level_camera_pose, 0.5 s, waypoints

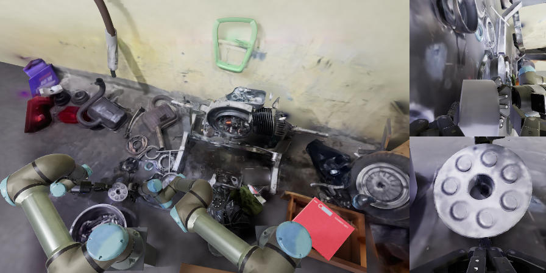R -491 1532 482, -71 71 6, 8 0 100, 0. L -591 1458 500, 92 39 10, 40 -92 -6, 68. Camera 1547, 0 85 52, 100 0 0
R377883371429571506508500600000 L352865375592539510540408494068

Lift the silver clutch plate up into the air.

L355866375582557509558418496067
